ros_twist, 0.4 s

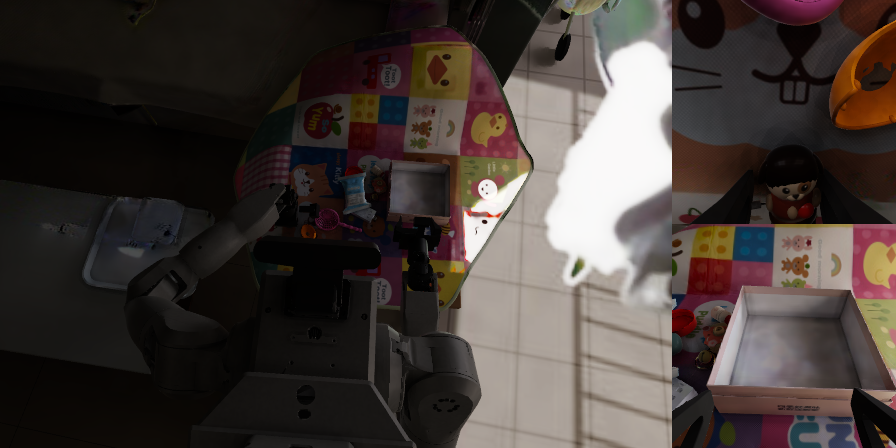R 446 -251 130, 93 -2 -37, -1 -100 3, 89. L 469 151 16, 1 0 -100, -100 -4 -1, 41. Camera -18 -38 1322, 35 2 -94, 6 -100 0

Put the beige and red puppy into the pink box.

right_twist: {linear: {x: 0.000, y: 0.000, z: 0.000}, angular: {x: 0.00, y: 0.00, z: 0.00}}
right_gripper: {position: 0.089}
left_twist: {linear: {x: 0.000, y: -0.002, z: 0.092}, angular: {x: 0.00, y: 0.01, z: 0.00}}
left_gripper: {position: 0.000}
